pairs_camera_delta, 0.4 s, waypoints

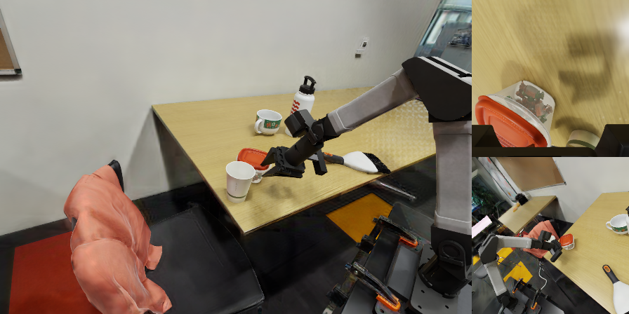R 91 40 786, -44 49 75, 5 85 -53, 38. Camera 534, 14 -83 -55

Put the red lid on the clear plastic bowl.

position x=+23 y=-59 z=-55 rotation rx=+3.2 ry=-0.7 rz=+2.0 grip=+36
